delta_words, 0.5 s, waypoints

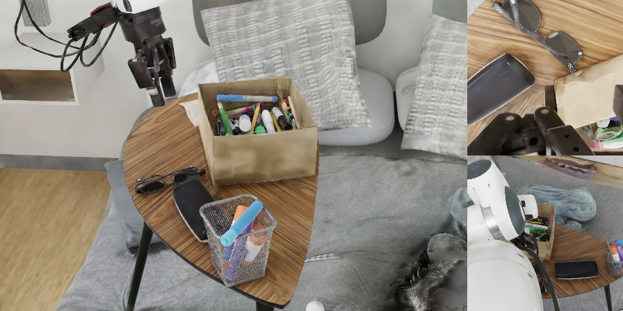R -132 658 1302, 23 96 -17, 33 9 94, 48. Camera 820, 0 52 86, 100 1 0

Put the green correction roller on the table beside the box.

R right 152 down 7 away 12 tipnear 4 cw 10 tipleft 4 open 1
